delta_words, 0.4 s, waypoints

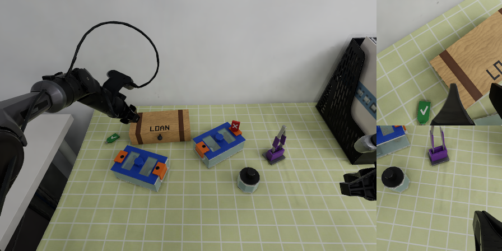R 320 402 210, -6 82 56, 99 0 11, 0. L -191 452 461, 26 86 44, 83 3 -56, 40. Camera 567, -2 74 67, 100 3 0

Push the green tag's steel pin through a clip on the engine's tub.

R right 0 L left 50 down 8 near 9 tipnear 6 cw 3 tipleft 3 open 1
